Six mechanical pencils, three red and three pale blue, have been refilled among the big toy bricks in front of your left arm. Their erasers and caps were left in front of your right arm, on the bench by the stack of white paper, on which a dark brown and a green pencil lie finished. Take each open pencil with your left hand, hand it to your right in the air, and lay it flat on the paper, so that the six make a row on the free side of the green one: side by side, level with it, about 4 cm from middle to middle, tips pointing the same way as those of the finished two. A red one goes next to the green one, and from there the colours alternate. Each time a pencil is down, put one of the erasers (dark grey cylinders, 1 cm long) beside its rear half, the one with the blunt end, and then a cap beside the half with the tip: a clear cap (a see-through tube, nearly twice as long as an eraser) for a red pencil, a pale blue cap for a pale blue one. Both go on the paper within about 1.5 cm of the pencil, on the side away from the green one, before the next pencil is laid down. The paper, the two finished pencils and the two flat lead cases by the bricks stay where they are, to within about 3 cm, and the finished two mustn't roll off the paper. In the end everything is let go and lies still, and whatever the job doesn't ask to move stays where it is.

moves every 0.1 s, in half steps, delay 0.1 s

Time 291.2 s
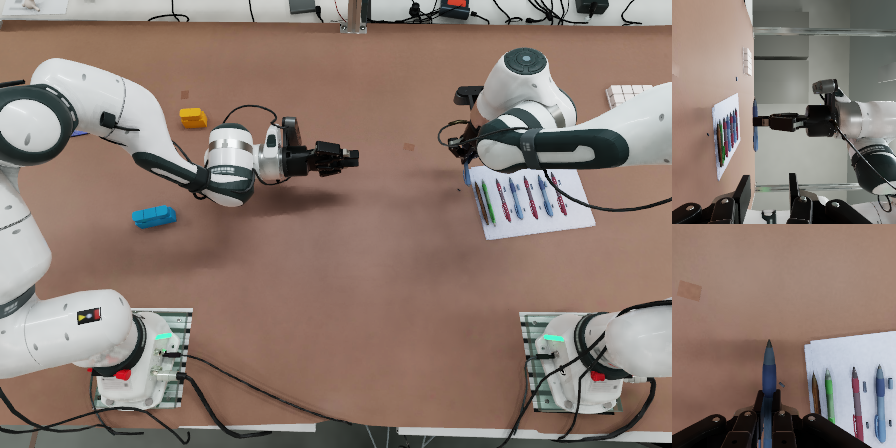C572 R592732370502600500600498500010e639595288 L520719366600497503497400501036e385630331

R590506485500494506490 L400466475502510508500e479414434
R590506485500494506490 L402468475502510510500
R590506485502494504490 L414476475502510510500
R588506485502494504490 L424480477502510510500
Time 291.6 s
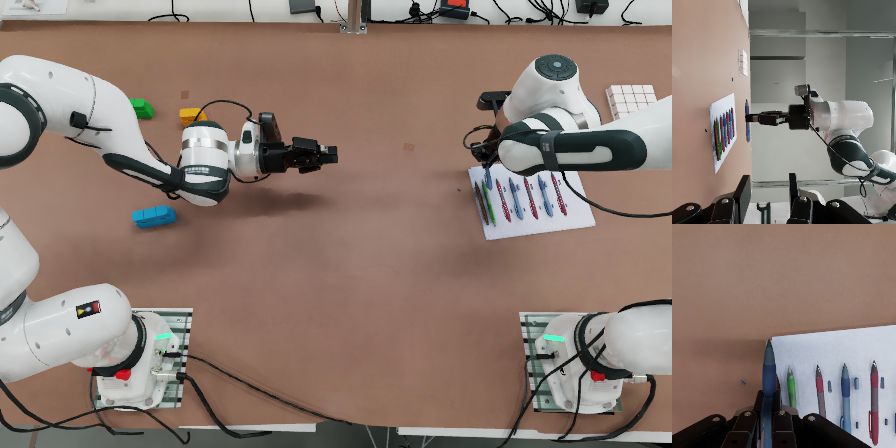C572 R606735369502600499600498502010e642594285 L507714366600496502496400501036e379622326

R588506485502494504490 L440484478500508510500
R588506485502494506490 L450488478500508510500
R590506487502494506490 L464492478500508510500
R590506487502494506490 L474496480502510508500
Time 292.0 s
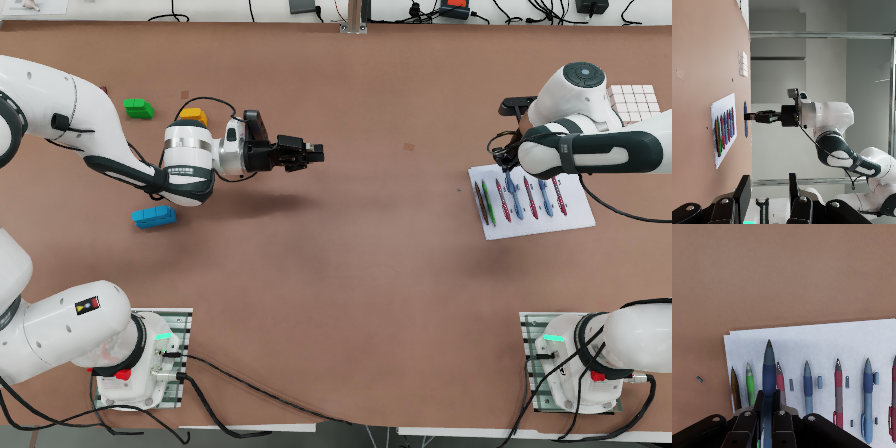C572 R620738367502600499600498504010e645593283 L500711366600496502496400501036e377618322

R590506487502494504490 L482498482502510508500
R588506489502494504490 L484498484500510508500
R588506489502494504490 L484500486500508508500
R588506489502494504490 L484500486500508508500
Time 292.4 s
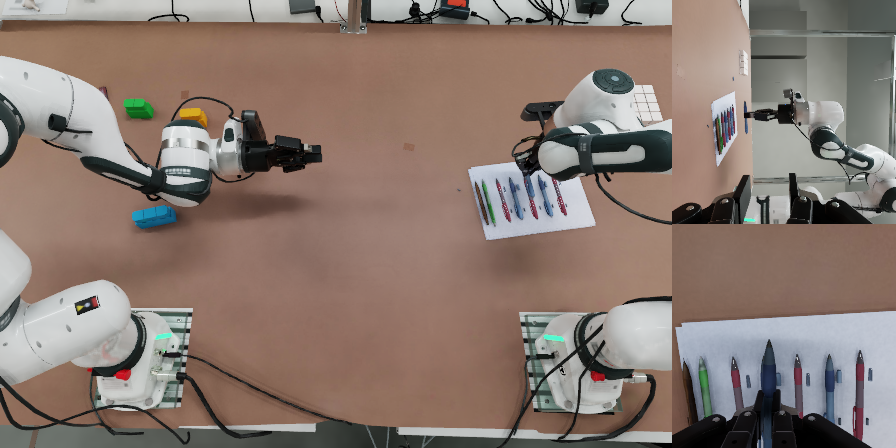C572 R634740365502600499600498506010e647593283 L499711365600497501497400501036e377617320

R590508489504494504490 L486498488502506508500
R590508489504494504490 L490498490502504506500
R590508489504494504490 L496498492
R590508491502494504490 L502500494
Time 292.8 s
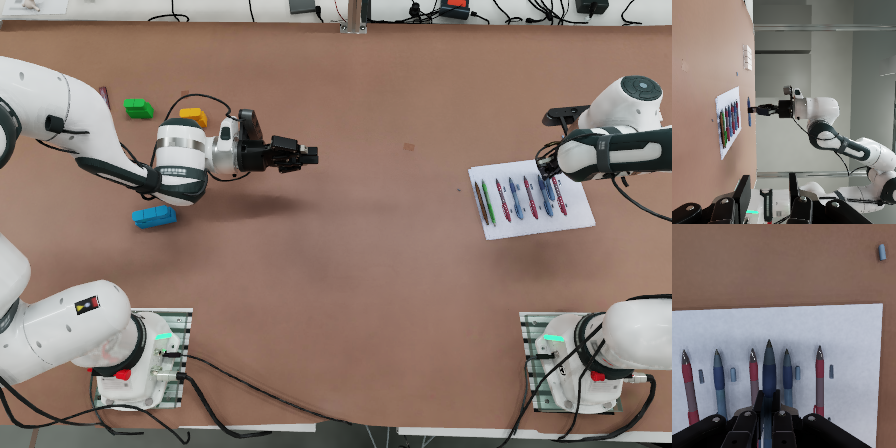C572 R648743364502600499600498508010e650593283 L497711364600499499499400501036e378614319

R588510493502494504490 L504502498
R588514493502496504490 L506502500
R584524495502496504490 L504504504
R576532497502496504490 L502502506
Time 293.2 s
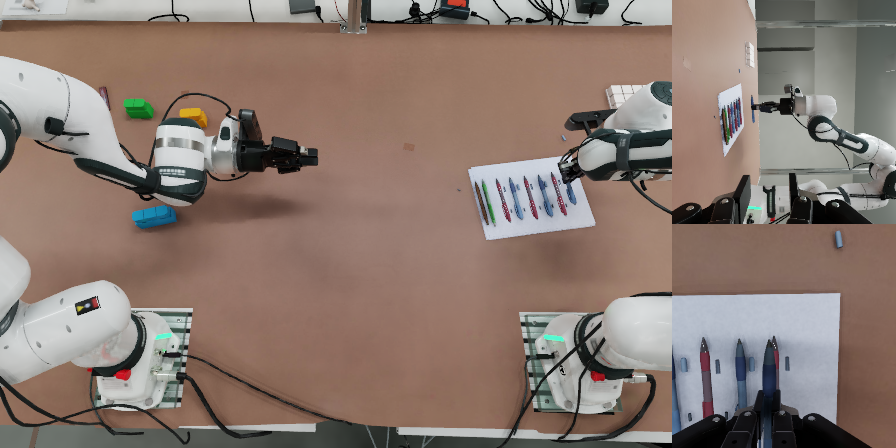C572 R662744362502600499599498510010e653593283 L497711362600501498501400500036e379613317

R556532500502496504490 L502502506
R534542502502496504490 L502500506
R518548506502496504490 L504500506
R508544506500496504490 L504500506
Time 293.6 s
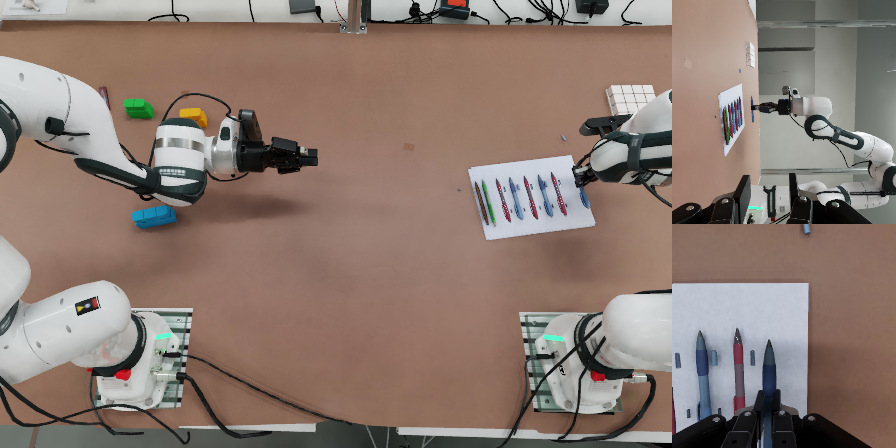C572 R671747361502600500599498511010e656594285 L497711362600501498501400500036e379613317

R506544506 L504500506
R506538508 L504500506
R508530512 L504500506
R508526512 L504500506
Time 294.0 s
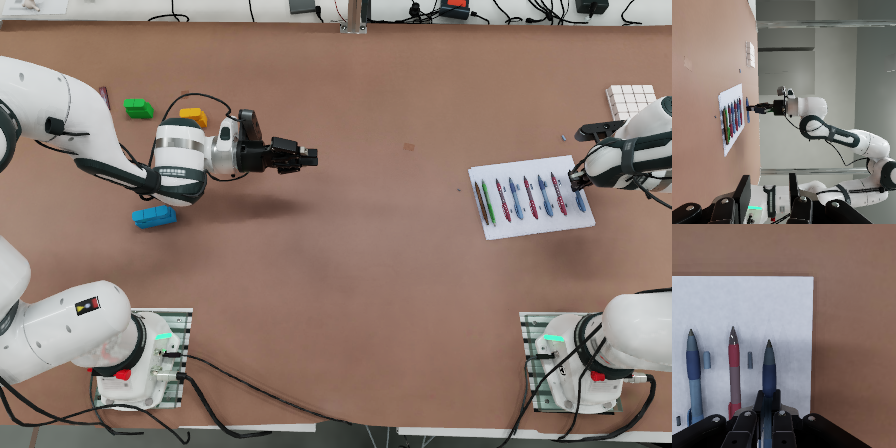C572 R671752360501600499599499512010e656595290 L497711363600501498501400500036e379613317

R508524514 L504500506
R508522514 L502500504
R508520516
R508518516
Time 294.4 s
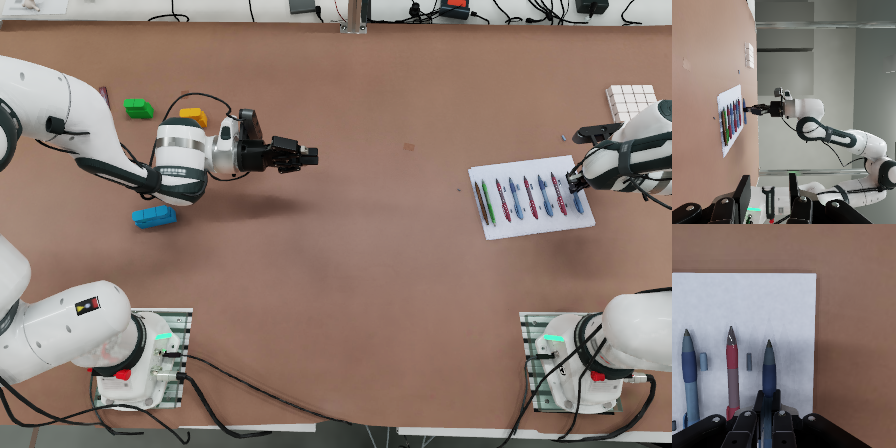C572 R671754360501600499599499512010e657596292 L497711363600500498500400501036e379614318

R510516516
R510514516
R510514514
R508514514
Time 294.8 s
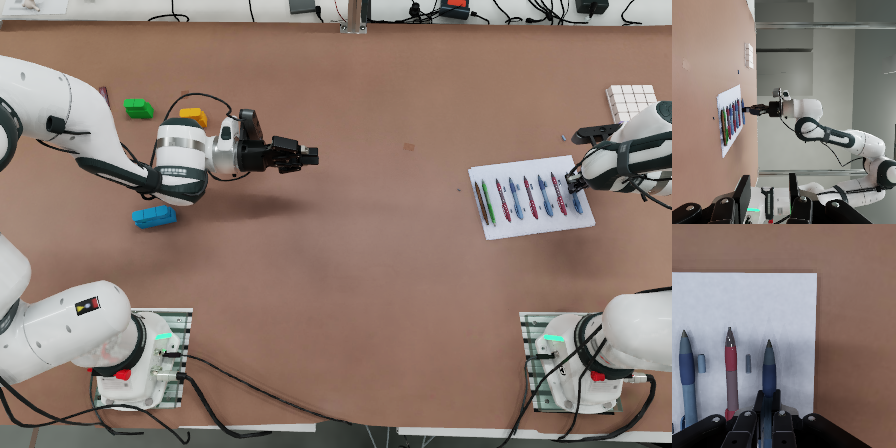C572 R671755360501600499599499512010e657597293 L497711363600500498500400501036e378614318

R508514514
R508514514
R508514514
R508512514
R508512514
R508512512
R506510510
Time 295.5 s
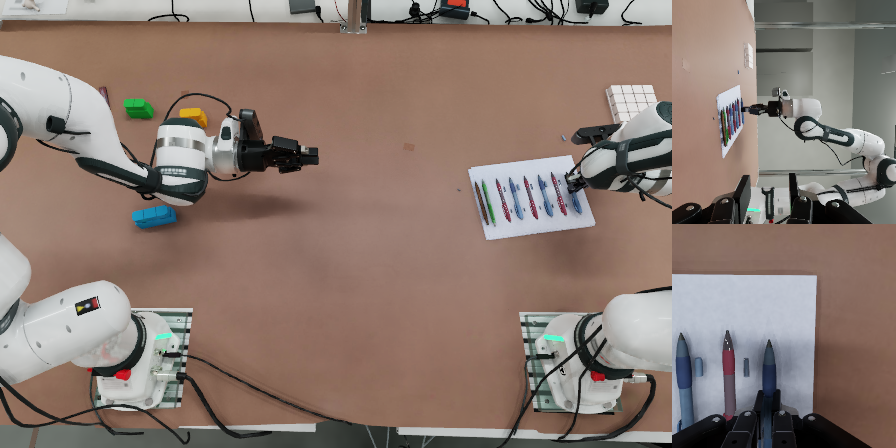C572 R671756361501600500599499512010e657597294 L497711363600500498500400500036e378614318

R504508506
hold
hold
R498496498
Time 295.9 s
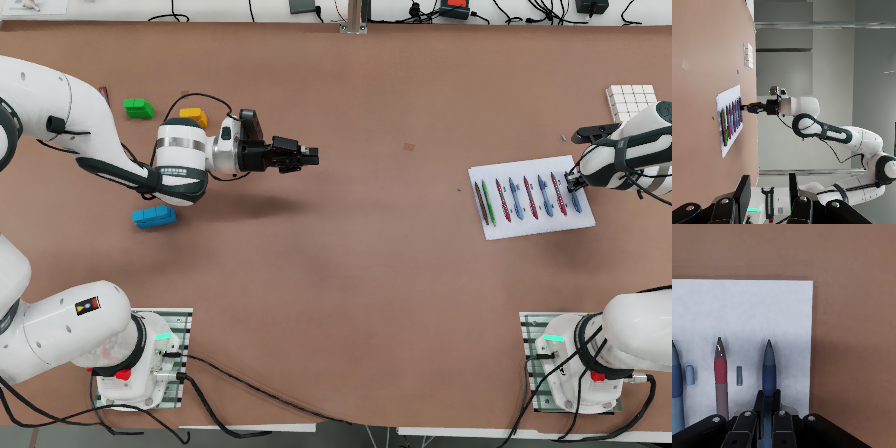C572 R672758362500600500599500512010e658598296 L497711363600500498500400500036e378614318

R498496496
R498496496
R498496496
R498496496
R498496496
R498496496
R498496496
R498496496
R498496496
R498496496500500500514
R498496496500500500510
R498496498500500500510
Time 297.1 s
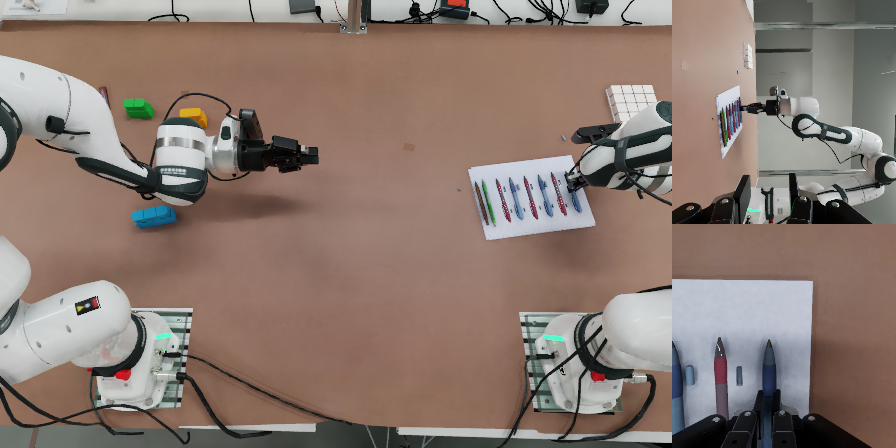C572 R672758362500600499599500512015e658598296 L497711363600500498500400500036e378614318

R498496498
R498496498
R498496498
hold
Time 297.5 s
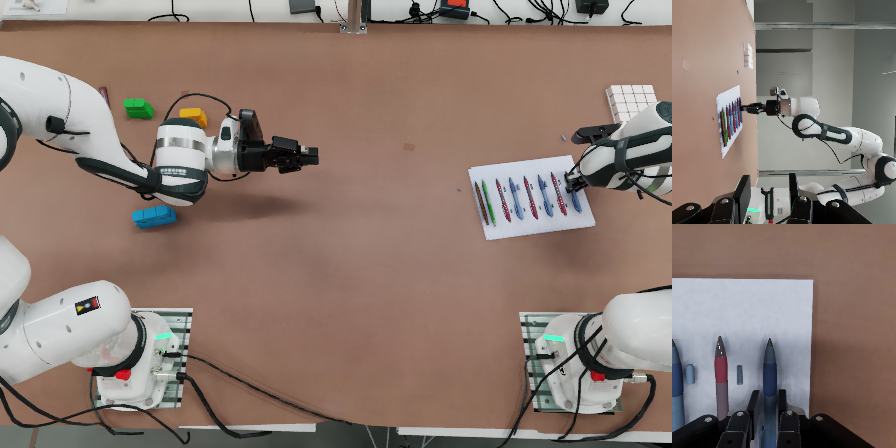C572 R672758362500600499599500512020e658598296 L497711363600500499500400501036e378614318

hold
hold
hold
hold
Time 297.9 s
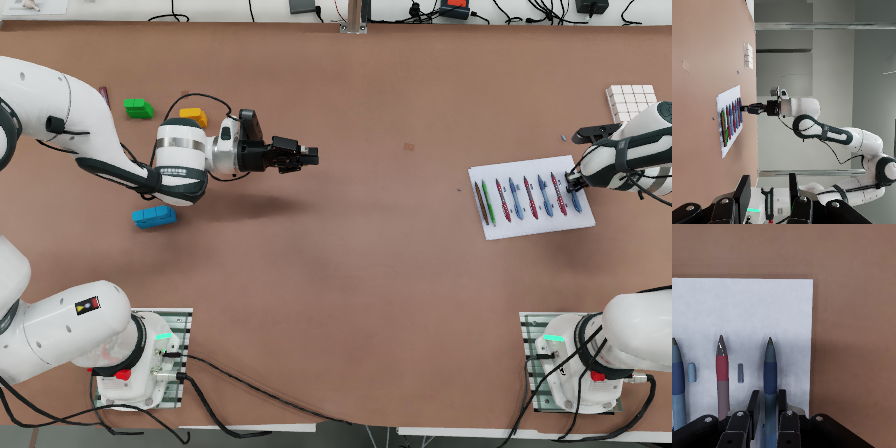C572 R672757361500600500599500512020e658598295 L497711363600500499500400501036e378614318

R498482500500498500500
R498462500500496500500
R484454500500478500518
R468452500500464500518
R450466498500452500517
R440480496500448500500
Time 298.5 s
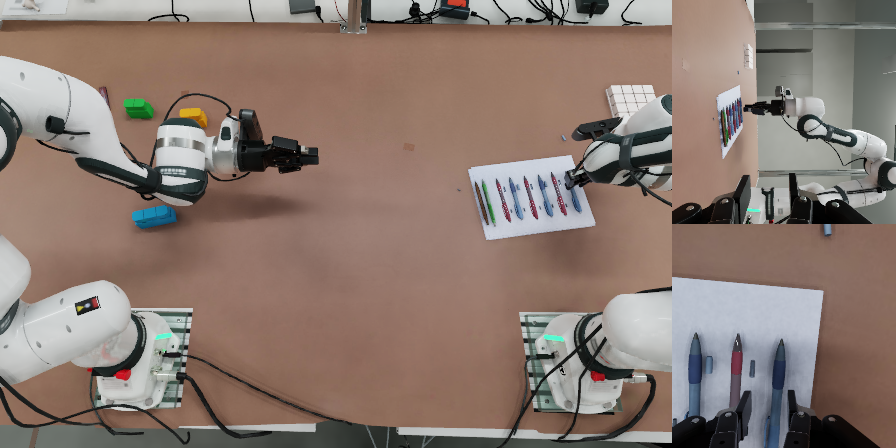C572 R670752362500600500597500523036e656596291 L497711363600500499500400500036e378614318

R434492495500444500500
R434500497498444500500
R434502499498444498500
R436502503500444498500
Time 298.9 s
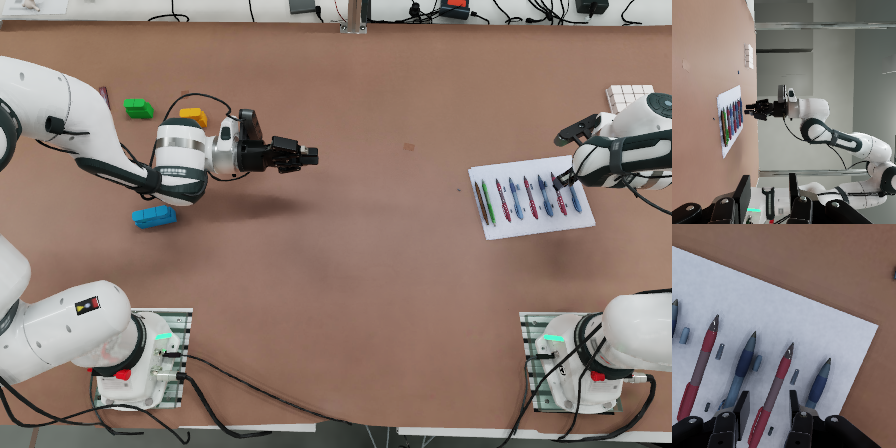C572 R659750362499600500587501549038e654594288 L497711363600500499500400500036e378614318

R436500503500444498500
R438500504500442498500
R440500504500442498500
R440500504500442496500
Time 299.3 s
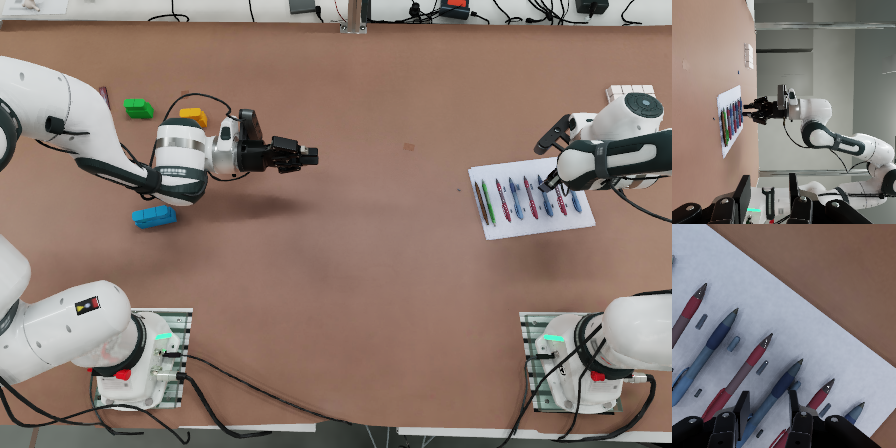C572 R649750362498600500571501571038e651594288 L497711363600500499500400500036e378614318

R440500506500442496500
R438500506500442496500
R438500508500442496500
R438502510500442498500
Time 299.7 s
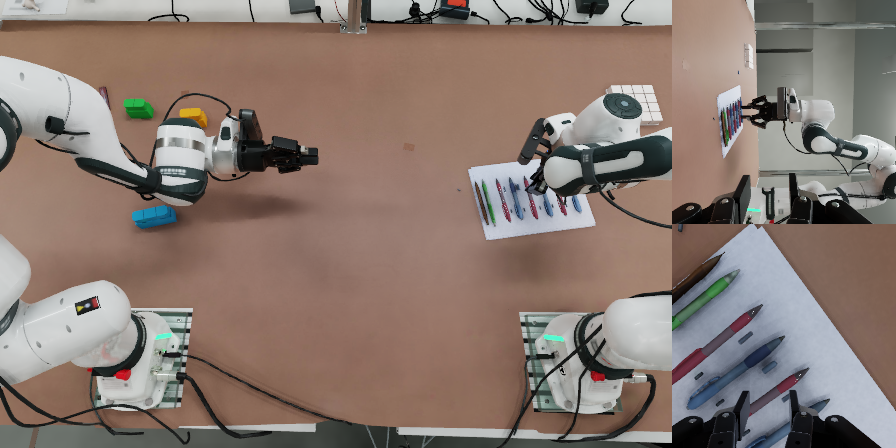C572 R639750361499600500548501588038e649594288 L497711363600500499500400500036e378614318

R438502512500442498500
R438502516500442498500
R436502517500442496500
R434504517500442496500
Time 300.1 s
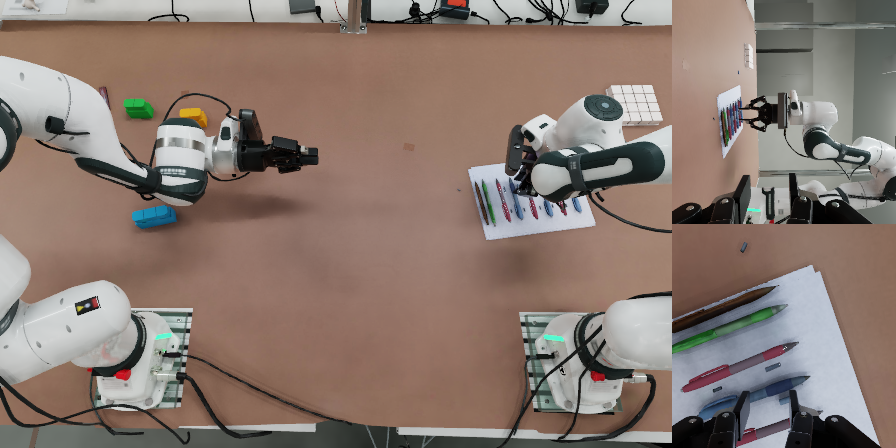C572 R629750361499600500521500598038e647594288 L497711363600500499500400500036e378614318

R432508517500442498500
R430510517498442498500
R430514519498442498500
R428516521498442498500
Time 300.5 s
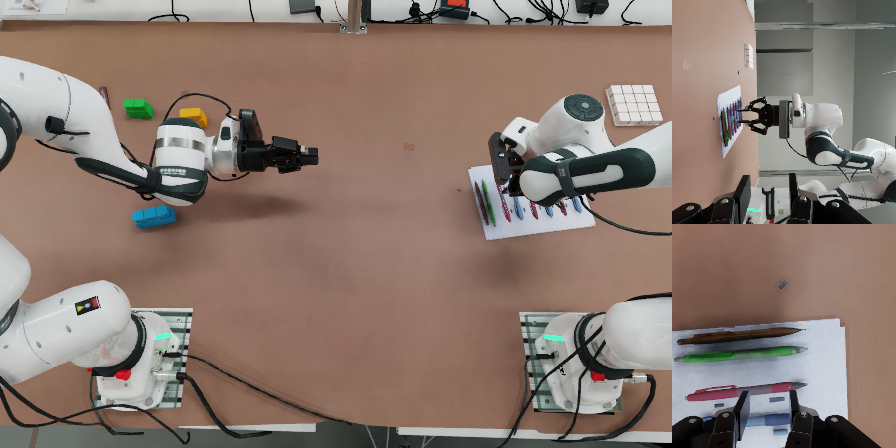C572 R619748361500600501493499600038e645594288 L497711363600500499500400500036e378614318

R426518521498442500500
R426520521498442500500
R426522521498442500500
R424522521496442498500
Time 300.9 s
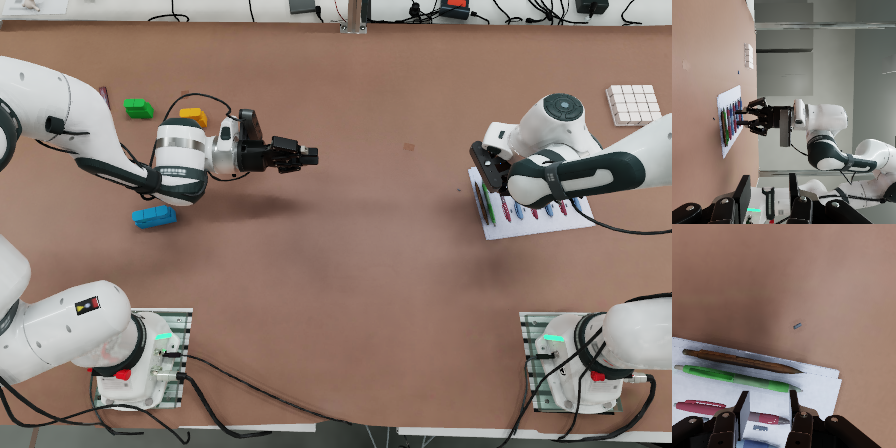C572 R610748361500600501465499594038e644595289 L497711363600500499500400500036e378614318

R422524519496442498500
R424526521496444500500
R442526522498460500500
R456538520498464500500
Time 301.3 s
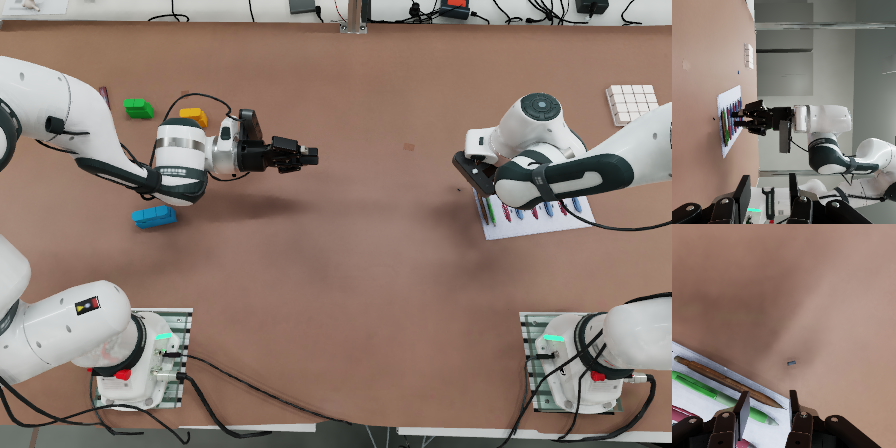C572 R600748361500600501441499580038e642597292 L497711363600500499500400500036e378614318

R468546520498464500500
R472546520498468500500
R476548520498478502500
R478546522500488502500
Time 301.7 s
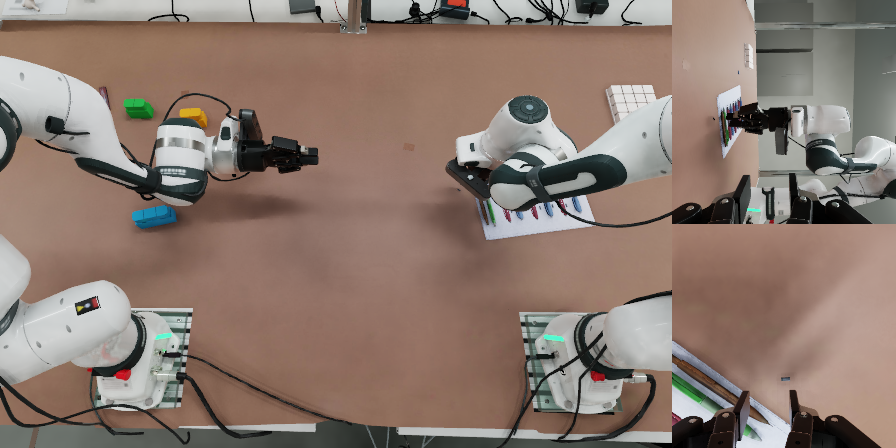C572 R597751361501600500429501570038e641598296 L497711363600500499500400500036e378614318

R482542522500492502500
R486540522
R486538522
R486536522
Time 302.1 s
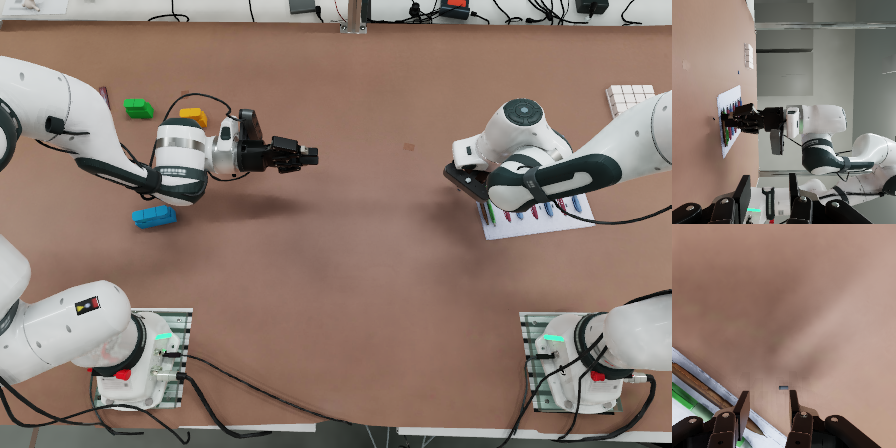C572 R596754361501600499426501567038e641600299 L497711363600500499500400500036e378614318

R486534522
R486532522
R488530522
R488528522
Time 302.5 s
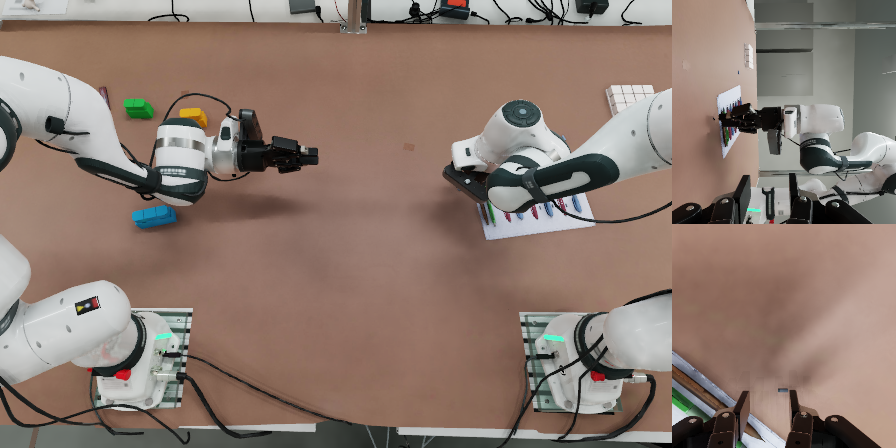C572 R596755361501600499425501567038e641601300 L497711363600500499500400500036e378614318

R488526520
R486526520
R486526520
R488526516
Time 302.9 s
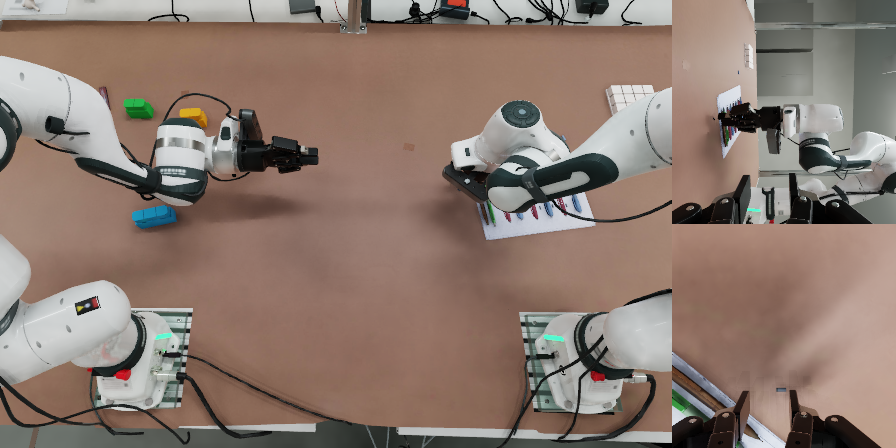C572 R596756362501600500425501566038e641602301 L497711363600500499500400500036e378614318

R490522510
R494516504
R498508502
hold
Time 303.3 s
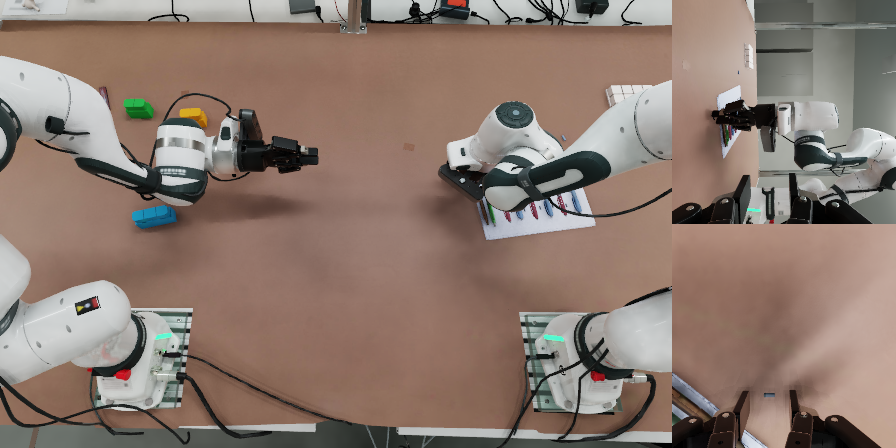C572 R594760364500600500426500567038e641604305 L497711363600500499500400500036e378614318

R502498498
R504496496
R504496496
R504496496
R504496496
R504496496
R504496496
R504496496
R504496496
R504496496
R504496496
R504498496
R504496496
R504496496
R504498496500500500462
R502498496500500500462
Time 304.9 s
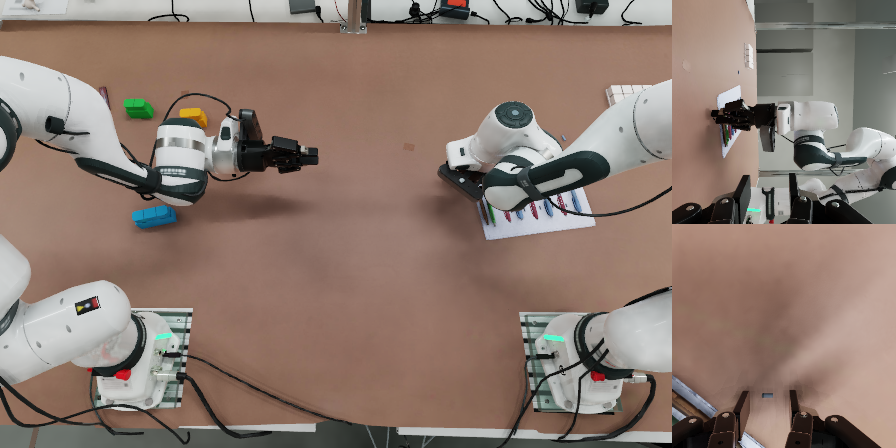C572 R594760364500600500426500567037e641604305 L497711363600500499500400500036e378614318

R502498498500500500463
R502496498500500500481
R500494502500500500491
R498494504500500500491
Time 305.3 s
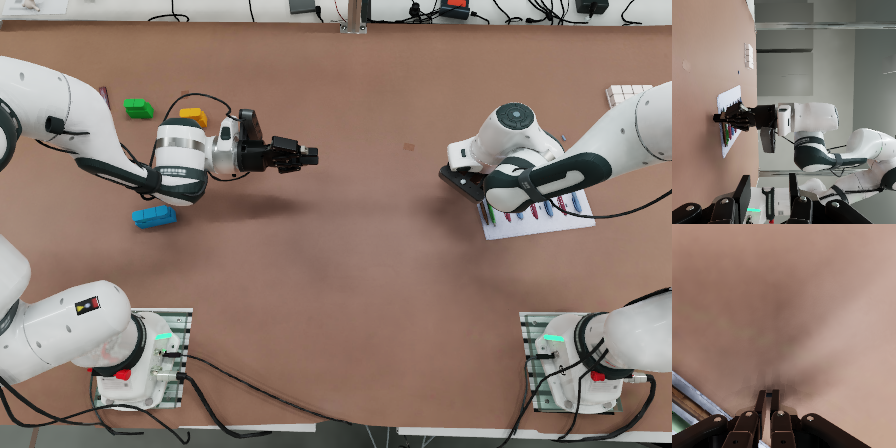C572 R595760363500600500425501567008e641604305 L497711363600500499500400500036e378614318

R498494504500500500491
R498494504
R498494504
R498494504
R498494504
R498474502
R498456502500502500491
R518444496498510500491
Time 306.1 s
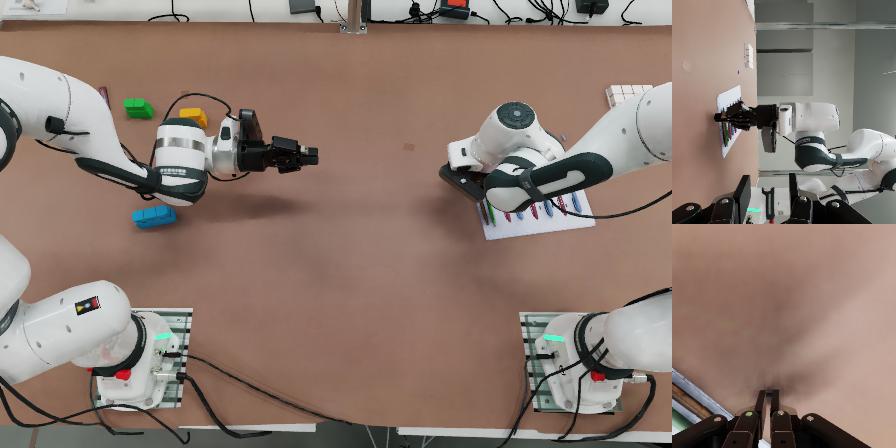C572 R595758363500600500425500567008e641603303 L497711363600500499500400500036e378614318

R538440492498516502491
R566456485498518502491
R586472481498518502491
R596488477498518500491
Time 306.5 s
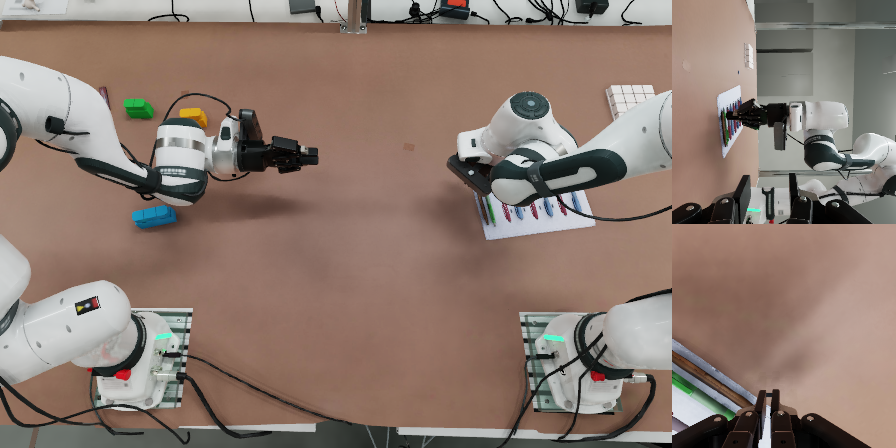C572 R600751364501600501431500573008e643599297 L497711363600500499500400500036e378614318

R594496477498518502491
R588498481500520504491
R586498485500520504491
R588498487500520504491
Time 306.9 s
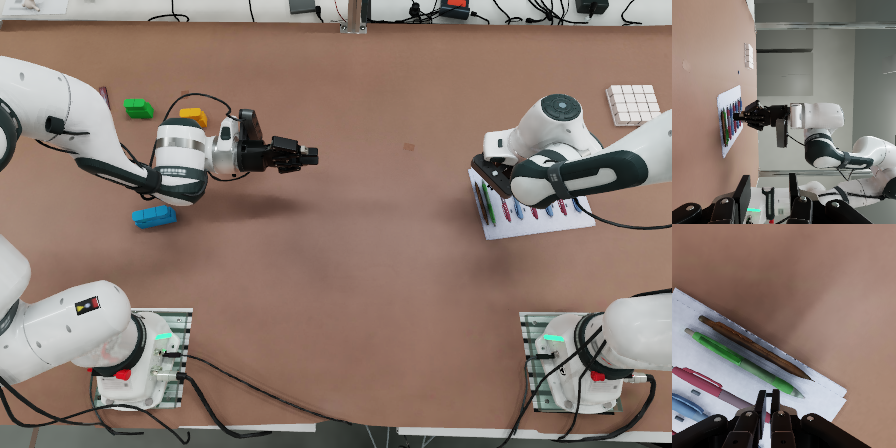C572 R615750361502600499440502580008e646596291 L497711363600500499500400500036e378614318

R590496489502520504491
R590496491502520504491
R592496491502520502491
R592496491502520502491
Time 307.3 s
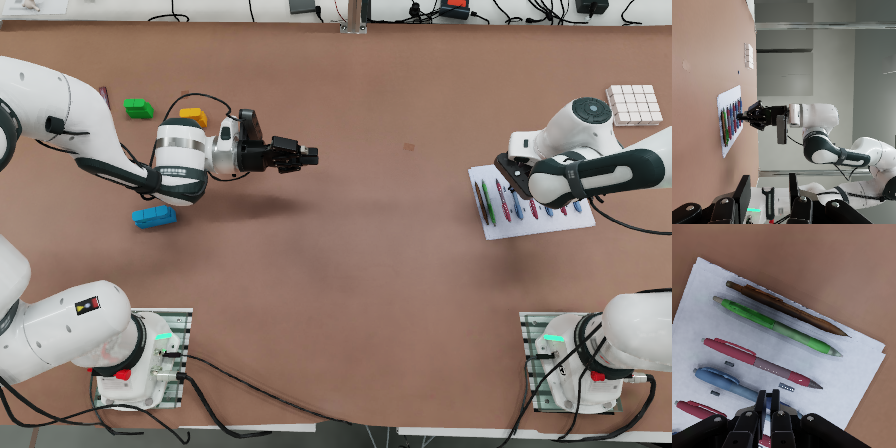C572 R629750358501600499449502586008e648594288 L497711363600500499500400500036e378614318

R590496491502520502491
R590496491504520504491
R590496491504518504491
R592496491504518504491
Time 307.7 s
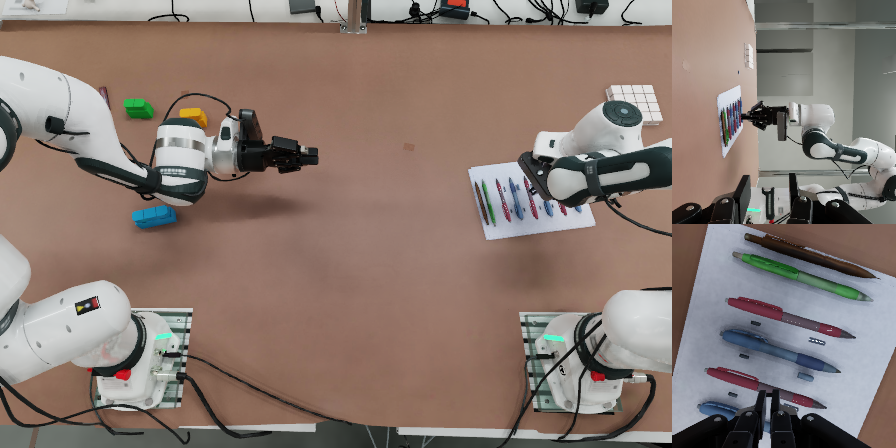C572 R643750357501600499460502591008e651593285 L497711363600500499500400500036e378614318

R592496491502520502491
R592496491502520502491
R592498493502520502491
R592498493502520502491
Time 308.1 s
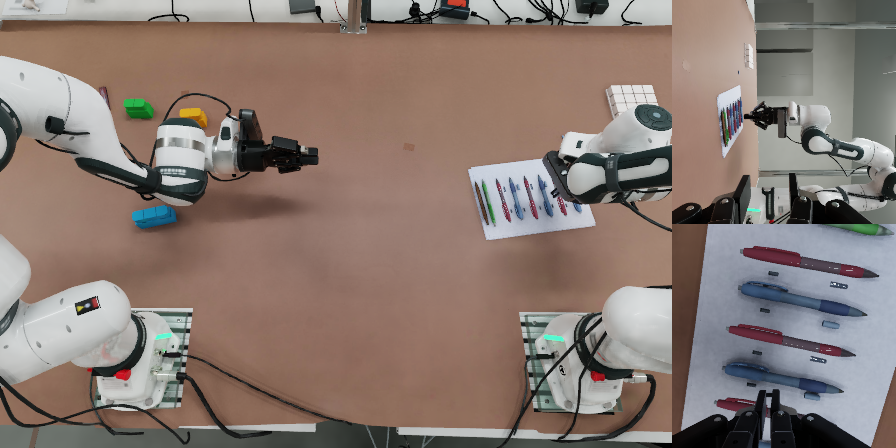C572 R657750355501600499470502595008e653593283 L497711363600500499500400500036e378614318

R592498491502520502491
R588498493502518502491
R578500493504516502491
R560500496504512502491
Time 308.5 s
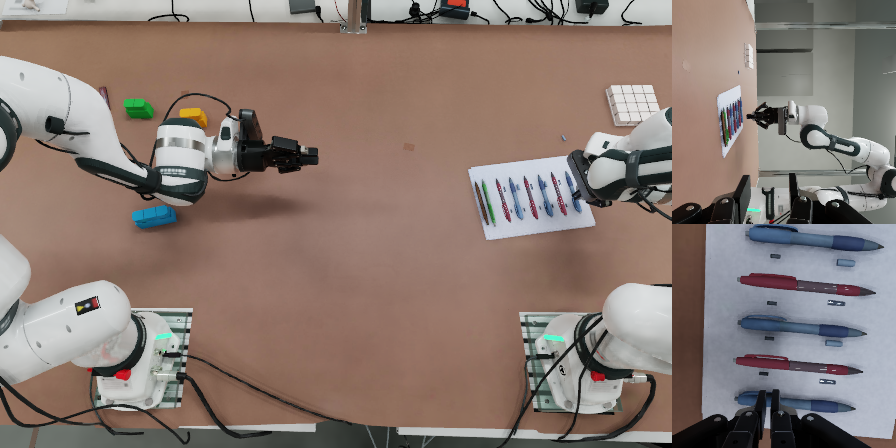C572 R671750353501600498481502598008e656593283 L497711363600500499500400500036e378614318

R546508500504510502491
R536514500502508504491
R526516502502506504491
R516524504
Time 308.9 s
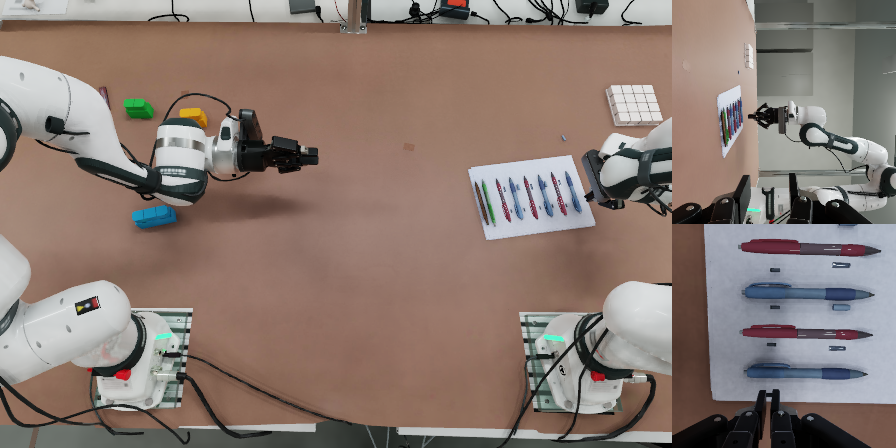C572 R678750352501600499487501599008e658593282 L497711363600500499500400500036e378614318

R508530506
R502532506
R500536506
R500536508
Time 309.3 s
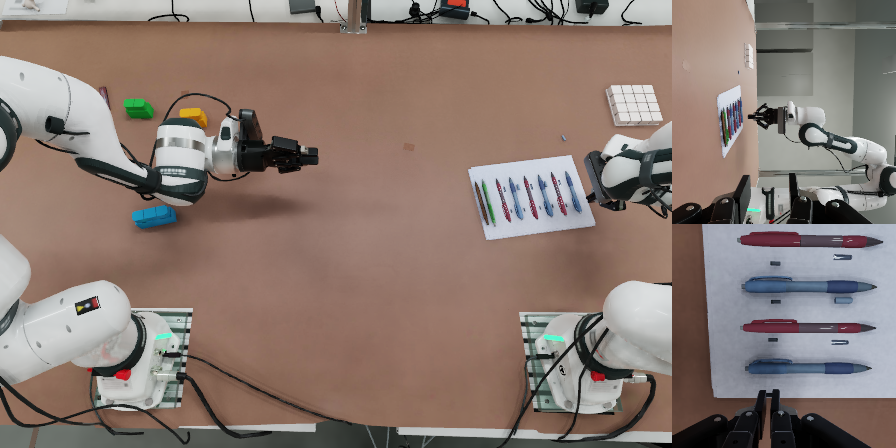C572 R679751351501600500488500599008e659593283 L497711363600500499500400500036e378614318

R502534508
R502532508
R504528508
R504524510
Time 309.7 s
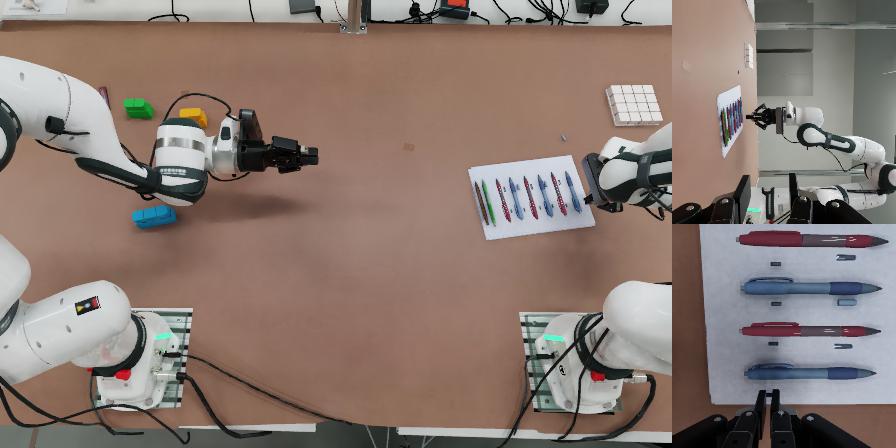C572 R678753351501600500488500599008e659594285 L497711363600500499500400500036e378614318

R504522510
R504522510
R504522510
R504522510
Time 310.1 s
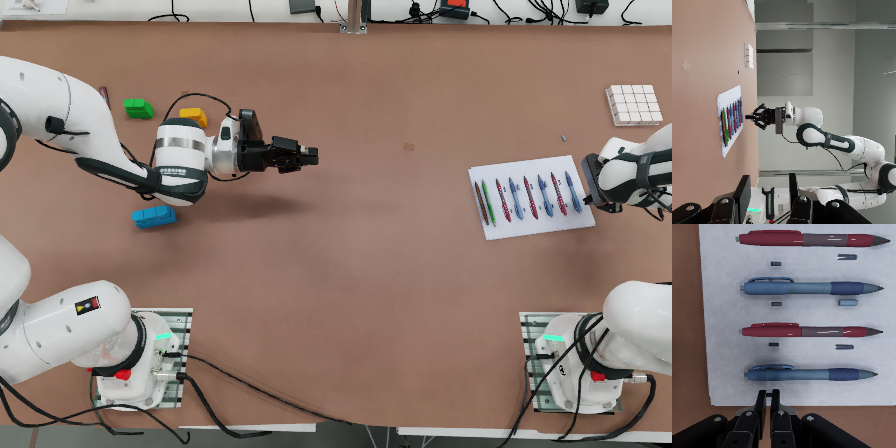C572 R678753351500600500488500599008e660594286 L497711363600500499500400500036e378614318

R504522510
R502518510
R502510510
R500504508
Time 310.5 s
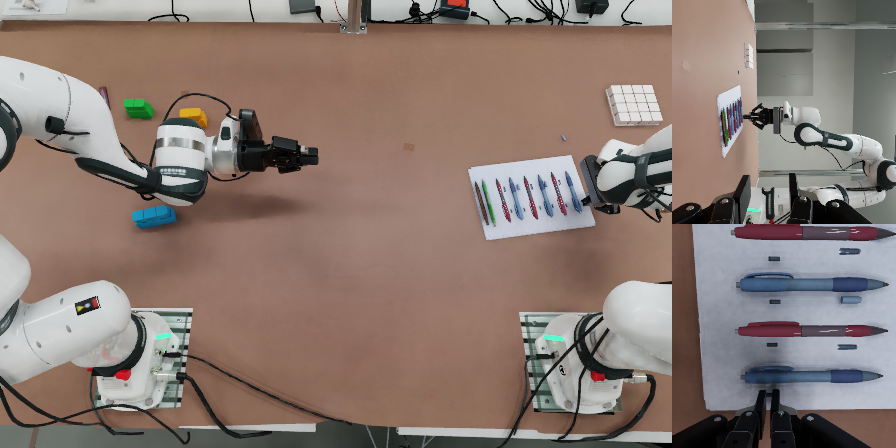C572 R679756351500600500489500599008e661595288 L497711363600500499500400500036e378614318

R500500504
hold
R500496498
R500496496
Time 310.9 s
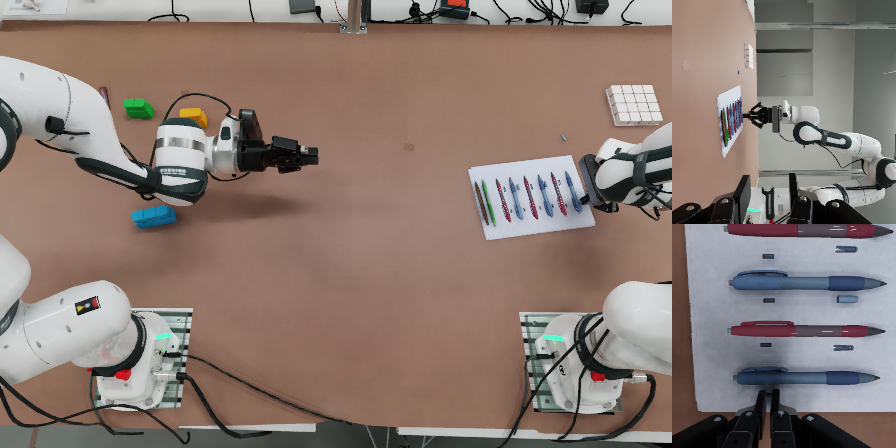C572 R679757352499600500488500599008e662596290 L497711363600500499500400500036e378614318

R500496496
R500496496
R500496496
R500496496
R500496496
R500496496
R500496496
R500496496
R500496496
R500496496
R500496498
R500496498
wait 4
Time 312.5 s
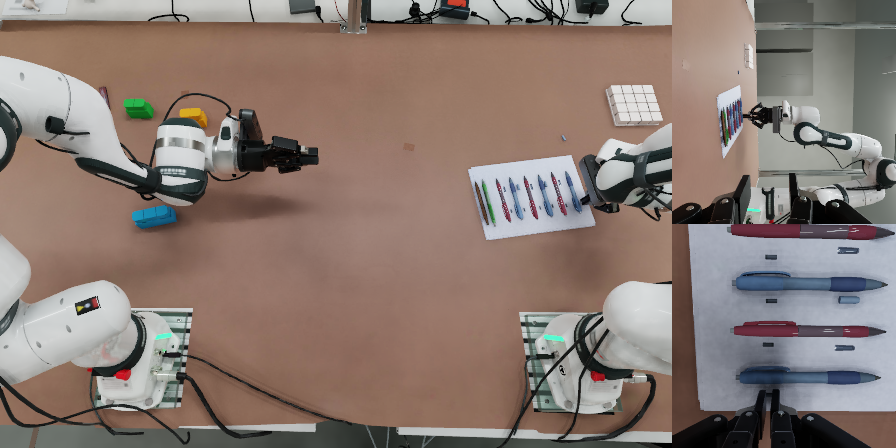C572 R679757352500600500488500599008e662596289 L497711363600500499500400500036e378614318

R500504500
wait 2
R500504502500500500514
R500504502500500500507
R500504502500502500507
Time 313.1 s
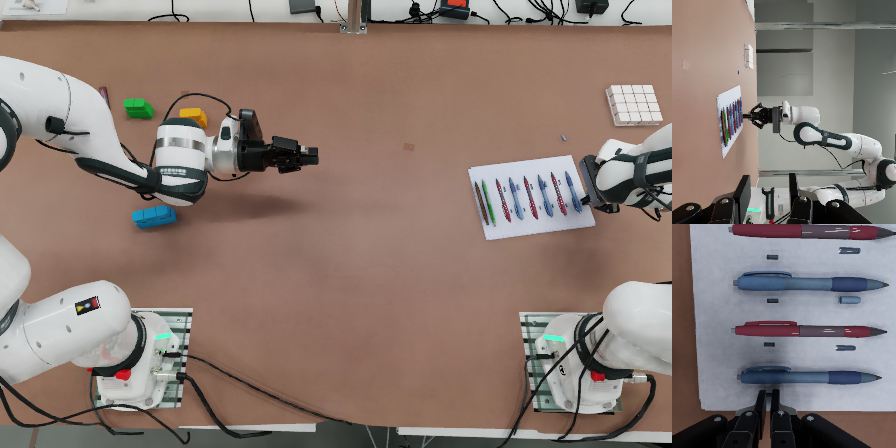C572 R679757352500600500487500599013e662596289 L497711363600500499500400500036e378614318

hold
R498504502
R498504502
R498504502
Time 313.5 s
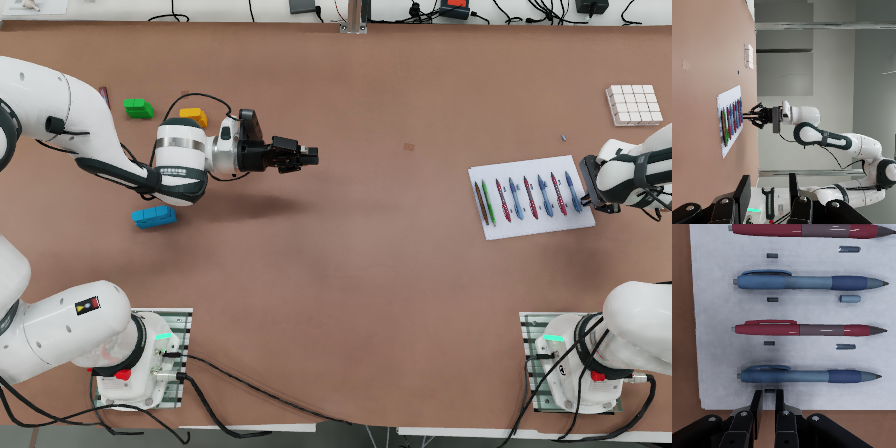C572 R679757352500600500488500599015e662596289 L497711363600500499500400500036e378614318

R498504502
R498504502
R498504500
hold
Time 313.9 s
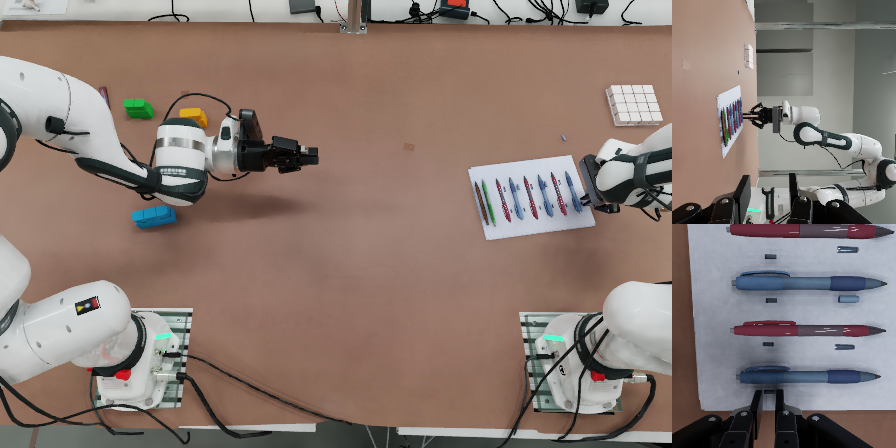C572 R679757352500600500488500599015e662596289 L497711363600500499500400500036e378614318

R500482500
R500460500
R500452526500496500522
R498446550500492500522
R495452576498490500521
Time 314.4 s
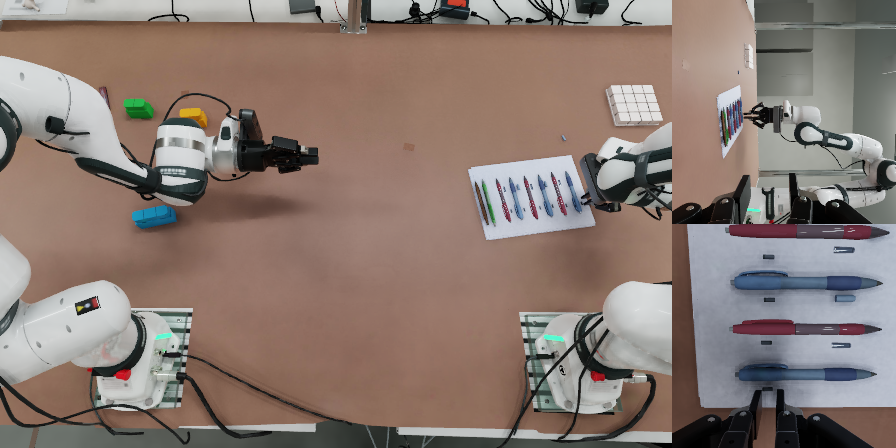C572 R679755353500600500488500599023e661595289 L497711363600500499500400500036e378614318

R491464590498488502507
R491476598498486502500
R491490602498486502500
R493504604496486504500
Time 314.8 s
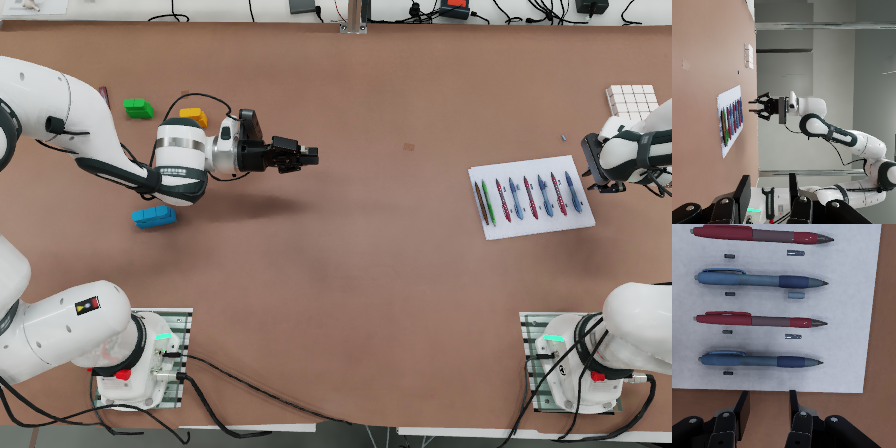C572 R678749365501600502484499599037e660595289 L497711363600500499500400500036e378614318

R493510606494486504500
R493512608494486504500
R493510610496486504500
R491508610496486504500
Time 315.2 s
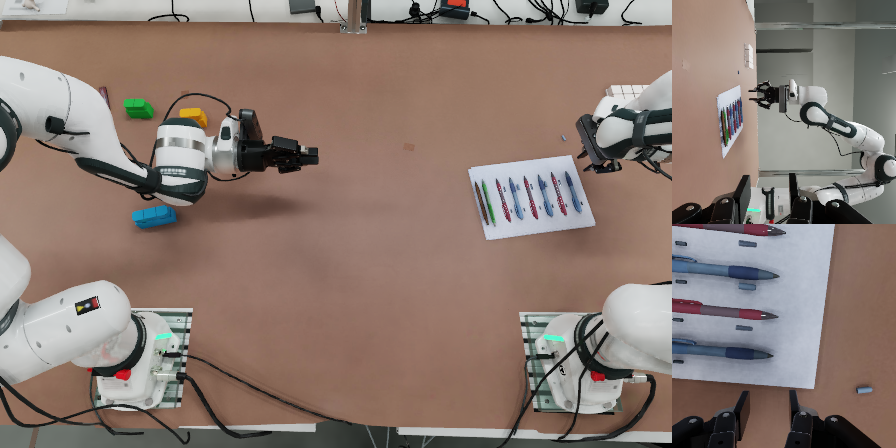C572 R678749379501600501479499598037e662599297 L497711363600500499500400500036e378614318

R491506608496486502500
R491506604496486502500
R493506596496486504500
R493506578496488504500
